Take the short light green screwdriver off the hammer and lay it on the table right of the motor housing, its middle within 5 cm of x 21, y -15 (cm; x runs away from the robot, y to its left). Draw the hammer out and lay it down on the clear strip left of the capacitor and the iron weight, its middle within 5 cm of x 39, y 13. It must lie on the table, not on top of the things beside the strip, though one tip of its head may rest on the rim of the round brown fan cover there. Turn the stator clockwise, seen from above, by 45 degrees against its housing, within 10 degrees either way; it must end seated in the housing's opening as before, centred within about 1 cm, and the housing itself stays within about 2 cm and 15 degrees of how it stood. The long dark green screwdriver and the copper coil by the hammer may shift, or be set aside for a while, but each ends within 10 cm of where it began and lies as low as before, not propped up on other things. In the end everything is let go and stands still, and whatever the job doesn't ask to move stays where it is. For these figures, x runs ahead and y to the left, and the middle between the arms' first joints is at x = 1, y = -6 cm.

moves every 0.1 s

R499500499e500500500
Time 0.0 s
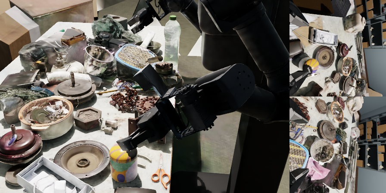C531 R480622605420558483481502598107e590617588 L489623413427560533543502590107e595608438

R497501497e499500501
R494502494e499500503
R491503491499499501500e498500505
R489504487499498501500e497499506
R488506485499498500500e496499508
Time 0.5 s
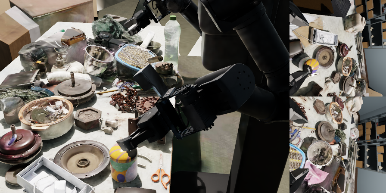C531 R476624600420557482480503598107e589617590 L489623413427560533543502590107e595608438

R487507481498498500500e495499510
R487508480498498499500e494499510
R488510477498498499500e494499511
R488511474498498499500e494498512
R491513473499498497500e493498513
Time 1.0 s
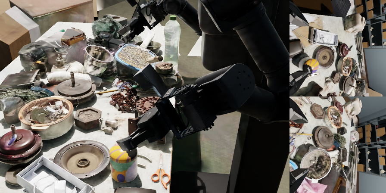C531 R469629588421557477477507597107e587616595 L489623413427560533543502590107e595608438

R493513472499498496500e492498514
R497515472499498496500e492497514
R500517473499498495500e494497514
R504518472500498494500e492496514
R508519474501498493500e492496514
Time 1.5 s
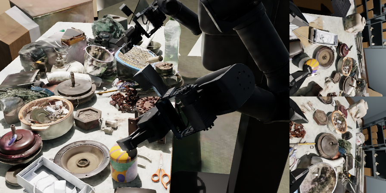C531 R469637574427564475476511596107e583615602 L489623413427560533543502590107e595608438

R512520475501498491500e492496514
R516521479502499490500e491495515
R518520482503499491500e493494515
R521520485503498490500e494494514
R524519488504498490500e493494513
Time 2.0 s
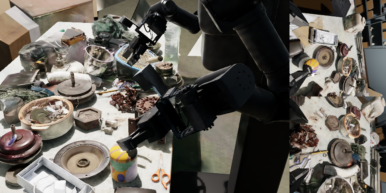C531 R479647563440576476477512597107e579612609 L489623413427560533543502590107e595608438

R524518493505499490500e493494513
R526517494505498489500e493494512
R526515498506498490500e493494512
R525513501506498491500e494494511
R525512503506498491500e495494510
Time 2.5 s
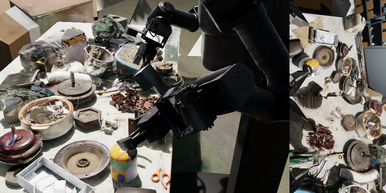C531 R493655562456588483477507597107e577609614 L489623413427560533543502590107e595608438

R523510505506499491500e494495509
R521509506506499492500e495495508
R517507507506498493500e495496507
R515505506505498494500e496496506
R511503505503499496500e498497505
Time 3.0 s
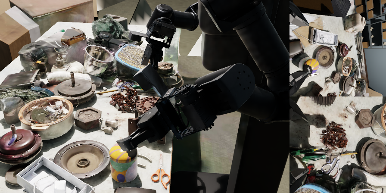C531 R502658564468594491475501597107e575607618 L489623413427560533543502590107e595608438

R508503504502499497500e499497504
R505502503e499498502
R502501502e499499501
hold
hold
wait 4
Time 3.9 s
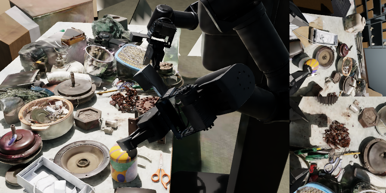C531 R504659565470595492474500597107e573606619 L489623413427560533543502590107e595608438

R501503501505499494480
R501507502510498488480
R496509501511496487464e444483518
R495508501510496488476e433465530
R494507510513496488465
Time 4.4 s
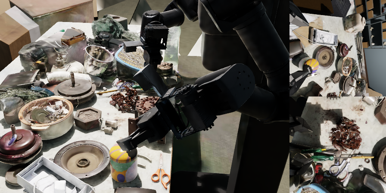C531 R507663565493600505470493595064e553600624 L489623413427560533543502590107e595608438

R494506510513496488476
R492508509512496490465
R492510509511496491476
R494511505507497495485
R495509504503499499500
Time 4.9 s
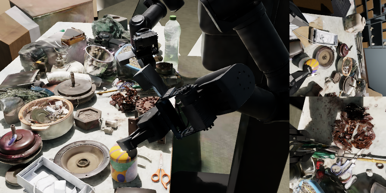C531 R506668568508598521463484591025e532590624 L489623413427560533543502590107e595608438

R499508502e488490500
R500507502e486487501
R497504505503499501500
R498504503
R500506501
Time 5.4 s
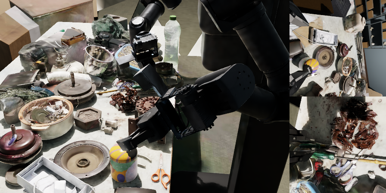C531 R506671569508597522463483591024e529587623 L489623413427560533543502590107e595608438

R500506502501500499500e489490499
R501505501e487488499
R496501503
R498500501
hold
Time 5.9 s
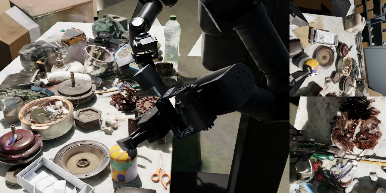C531 R506673569510597523462482591024e526584623 L489623413427560533543502590107e595608438

hold
R499505501
R500509502
R502510503
R503510502e495496498
R502509502e493495498
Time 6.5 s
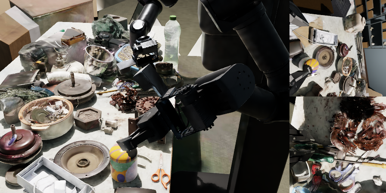C531 R507677570510597522463483591024e525584623 L489623413427560533543502590107e595608438

R498507503
R498504502500500500477
R500502500500500500477
R500501500500499500485
R500501500500499500485
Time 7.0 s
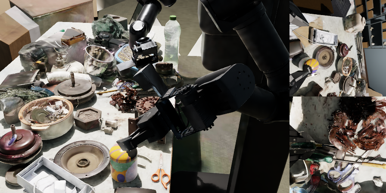C531 R506678571509597522462483591016e524584622 L489623413427560533543502590107e595608438

R500500500500500500485
R500498500500507500490
R500496500500513500490
R501489500500513500490
R501484499500511500490
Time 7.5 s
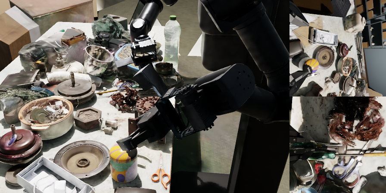C531 R507676570513597521475483595016e526583624 L489623413427560533543502590107e595608438

R499474496500506500490e496484508
R499465494500503500490e492479508
R495476497
R496492500
hold
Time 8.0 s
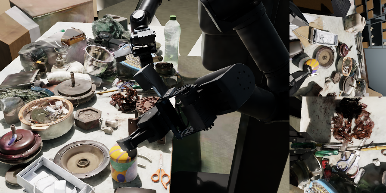C531 R506666568514597520481483597016e524577627 L489623413427560533543502590107e595608438

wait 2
R505503493498493500490
R510507484496486499490
R513508478495483498490
R513508479495483498490e485500485
R513509479495483498490e484499485
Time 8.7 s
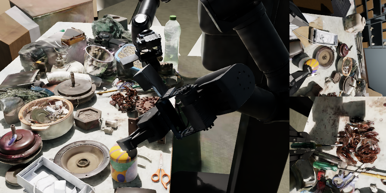C531 R512669560512598515457491590016e521579622 L489623413427560533543502590107e595608438

R510507481495482499490
R510508480495483499490
R511509480495484499490
R511513482496487499490
R511516484497490499490
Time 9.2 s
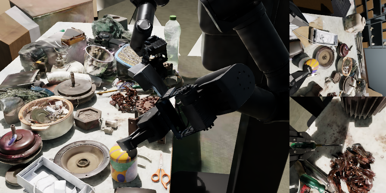C531 R516674551509599510434499576016e516582615 L489623413427560533543502590107e595608438

R509518488499495499490
R507519491
R504517494
R504513497
R502507499500499500520
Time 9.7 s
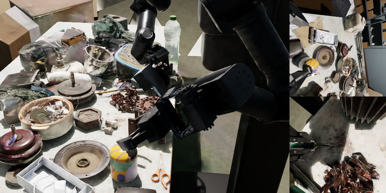C531 R519681548509599510432499574018e516586610 L489623413427560533543502590107e595608438

R502503499500499500520
R501501499500500499516
hold
hold
hold
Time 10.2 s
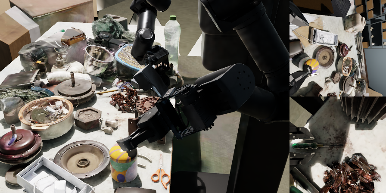C531 R519682547510599510432499574035e515586610 L489623413427560533543502590107e595608438

hold
R499477502
R498454505
R492467503
R493490501
R498499501
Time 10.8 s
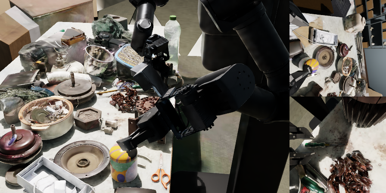C531 R518671548510599510432500573035e515581614 L489623413427560533543502590107e595608438

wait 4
R498500500498501501500e504501504
R493499499495505502500e512505511
R487498502493511502500e523509519
R480498510492517503500e533511526
R475498523492520505500e541508531
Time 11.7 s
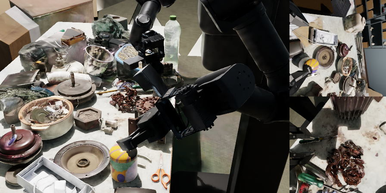C531 R510669551504600498446504584035e525583622 L489623413427560533543502590107e595608438

R474498538495520506500e544504532
R475497550498519506500e544499530
R479497554501516506500e539495526
R485497549502512505500e531493520
R493498531502507503500e519495512
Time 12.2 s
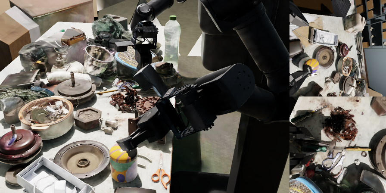C531 R497667574492600497469500595035e542582635 L489623413427560533543502590107e595608438

R500500513501503501500e508498505
R502501501
hold
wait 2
R501512500496501497500
R502524500493501494500
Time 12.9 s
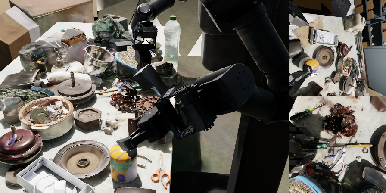C531 R497670576494600494471504596035e544582636 L489623413427560533543502590107e595608438

R502525502496501495500
R502522499498501497500
R503518498
R502515498
R502508498500500500466
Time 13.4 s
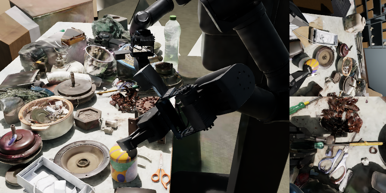C531 R497679576497600491472508596028e543586633 L489623413427560533543502590107e595608438

R502503499500500500466
R502501499500500499479
R502501500500500499479
R502501500500499500479
R503493501501499497490
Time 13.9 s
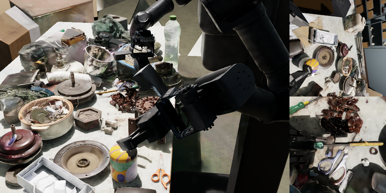C531 R498678576498600491472508596022e543586633 L489623413427560533543502590107e595608438

R504485501502500493490
R504485502501500496490
R509488503500500498490
R512484504
R509478503500500500490
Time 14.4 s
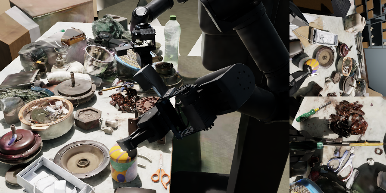C531 R503671577505600492473509596022e543582635 L489623413427560533543502590107e595608438

R497465500499500505490
R488454498498500508490
R489469499499500506490
R495490501
hold
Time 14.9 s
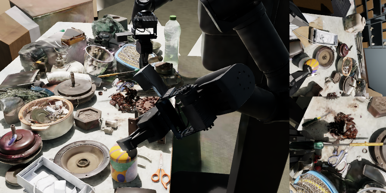C531 R500658576497600491472508596022e546575640 L489623413427560533543502590107e595608438

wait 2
R489489517501501502490e503489506
R466461553503504508490e511467517
R450434581505507513490e520450523
R459437572505507512490e520457518
R481467535503504507490e511479508
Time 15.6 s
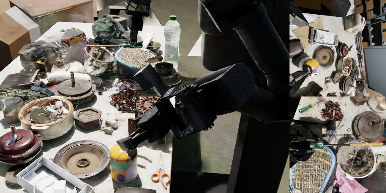C531 R486638600485599496478501598022e551562646 L489623413427560533543502590107e595608438

R496492507
hold
hold
hold
L498500501e500500500
L494499505500501501500e499500498
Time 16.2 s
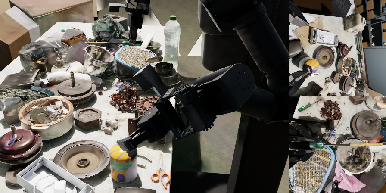C531 R485636602483598497479500598022e552560646 L488624413427560533543502590107e595608438

L487498511500501503500e498500496
L480497517500502504500e497500495
L477498524500503504500e495500492
L473497529500503505500e494500491
L472497535501503506500e494499490
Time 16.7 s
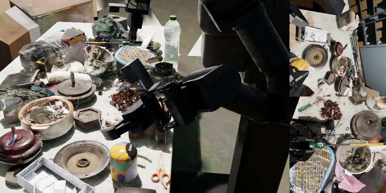C531 R485636602483598497479500598022e552561646 L477622423423554535544505589107e593608435

L472497541501504506500e493499489
L475498547501504505500e492499488
L478498551502504504500e492498487
L482500555503503503500e491498487
L487501556504503502500e491498487
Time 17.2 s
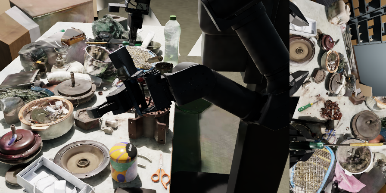C531 R485636602483598497479500598022e552561646 L465622446420546539547506588107e589607428

L493503558504503501500e491497487
L499506557503503500500e491497487
L506508557503503498500e491496487
L512509554503502496500e491496487
L518510551503502496500e492496488
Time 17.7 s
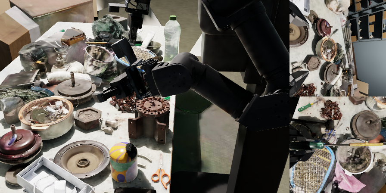C531 R485636602483598497479500598022e552561646 L466625473422546542548500588107e585605422

L522512547502502495500e493495489
L527515542501502493500e493495489
L529513537500502493500e494495490
L530512531499502494500e495495491
L530511526499502494500e496495491
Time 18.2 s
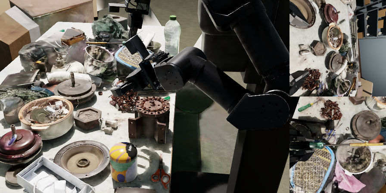C531 R485636602483598497479500598022e552561646 L479632491428554543548494588107e582603417

L529511522499501494500e496495492
L527510517498501495500e497496494
L522507513499502495500e497497495
L517505509499501496500e498498496
L509503504e499499498
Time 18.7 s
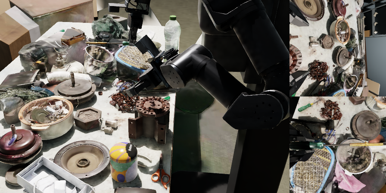C531 R485636602483598497479500598022e552561646 L490636497433561542548493587107e581601414

L504501503e499499499
hold
hold
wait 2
L500500503501500499500e498502501
L498502511505499498500e495506505
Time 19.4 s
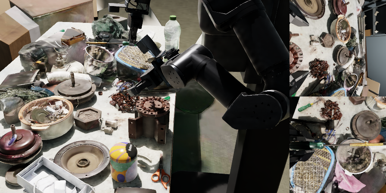C531 R485636602483598497479500598022e552561646 L491636498433561543548492587107e581601414

L495503522509497496500e491512511
L493505534513495494500e485518517
L490504544516495492500e479522522
L491505553518495489500e473524526
L491504561519495487500e466524530
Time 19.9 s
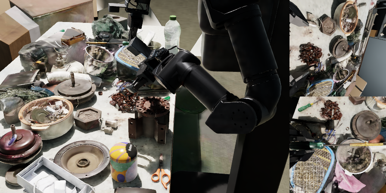C531 R485636602483598497479500598022e552561646 L488639520439558553535460585107e570611425

L495505568518496484500e460523534
L499506571515498481500e455520537
L504509573511500480500e450515540
L509512570506501480500e447510540
L516517565500502480500e446503540
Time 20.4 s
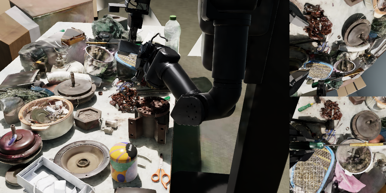C531 R485636602483598497479500598022e552561646 L491645555460567563510435575107e548619443

L520522556494503481500e447497540
L521526544489504483500e449492539
L518529530485504485500e452487536
L513530517483503489500e456484532
L507529506482501493500e462482528
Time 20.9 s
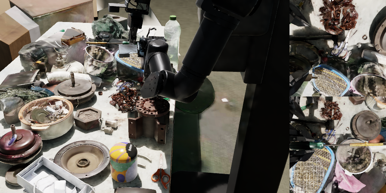C531 R485636602483598497479500598022e552561646 L501661571486588545494454588107e525614461

L502526498482500495500e469482525
L497521494484500497500e475484520
L494514493488500499500e482487515
L495507495493500500500e489492509
L497502499e495496504
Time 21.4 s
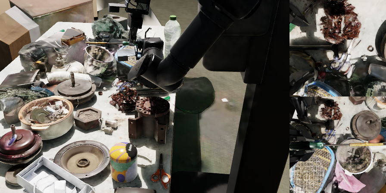C531 R485636602483598497479500598022e552561646 L501669568491596525491474596107e515608468

hold
hold
hold
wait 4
L500504501500500500476
L501508501500500500476
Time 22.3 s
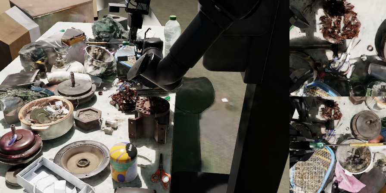C531 R485636602483598497479500598022e552561646 L500670568491596525491474596094e515608469

L502511500500500500460
L503512501500500500471
L503512501499500500460e498498503
L503510501500501500471e496497503
L500506500500501501483
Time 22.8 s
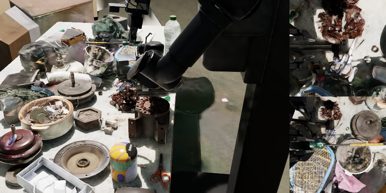C531 R485636602483598497479500598022e552561646 L501675569491596525492474596037e515608470

L499506500499500500491
L499507501500500500495
L500506502
L501504500
L501504501
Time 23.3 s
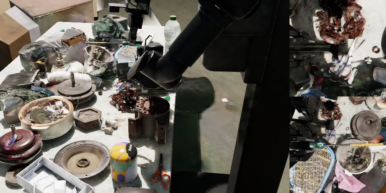C531 R485636602483598497479500598022e552561646 L501678569491596525492474596031e515608471

L501506501
L501506501
L502506501
L502504501
L502504501
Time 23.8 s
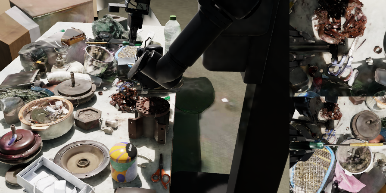C531 R485636602483598497479500598022e552561646 L501680570491596525491474596031e515608472

L501504501
L501504501
L502504500
L502504500500500500491
L502504500500500500491
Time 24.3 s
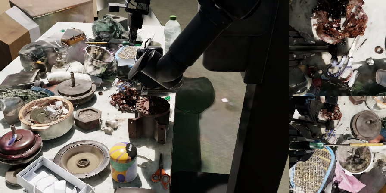C531 R485636602483598497479500598022e552561646 L500681570490596525491474596026e515608473

L502504501500500500494
L502504501
L501503500500500500477
L501502500500500500478
L501501499499500500483
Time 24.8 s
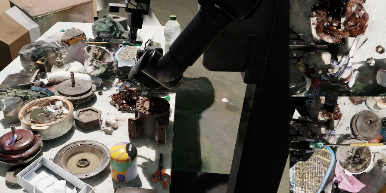C531 R485636602483598497479500598022e552561646 L500682570490596525491474596018e516608474

L501501499499500500483
L501502499500500500483
L501499499
L501497499
L501497499
L501498501
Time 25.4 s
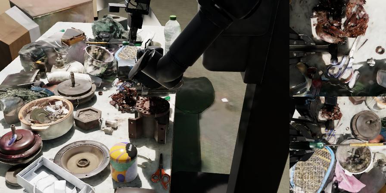C531 R485636602483598497479500598022e552561646 L501682570490596525491475596018e516608473

hold
hold
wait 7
L503498503503505500490
L505497505506509500490
L505497504507510500490
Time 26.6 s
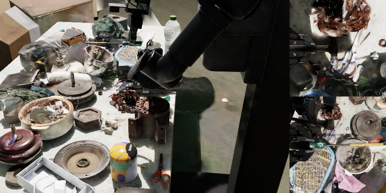C531 R485636602483598497479500598022e552561646 L503681572493595531499468595018e515607472

L505498504508511500490
L506496504507511500490
L505494504505511500490
L503489504502510500490
L501487503500509500490
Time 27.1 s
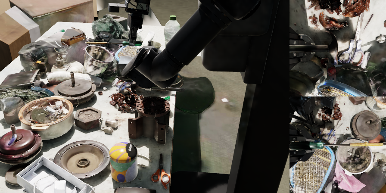C531 R485636602483598497479500598022e552561646 L506678574500592540515460590018e511605469

L500487504500508500490
L498487503499505501490
L495487500497502501490
L496485501497501501490
L495483502497501501490
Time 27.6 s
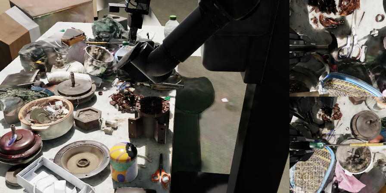C531 R485636602483598497479500598022e552561646 L505671574502593536523465591018e507602471

L495483502497501501490
L494483502498502501490
L497489502
L498496502
hold
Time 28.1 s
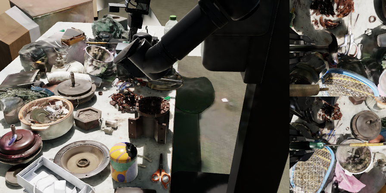C531 R485636602483598497479500598022e552561646 L503667574502594533525467591018e505600472

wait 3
L492493493499499500490e494495494
L473477474498496501490e482485476
L453457452496494502490e471470456
L447443441496493503490e468459446
L456440446497494503490e475458449
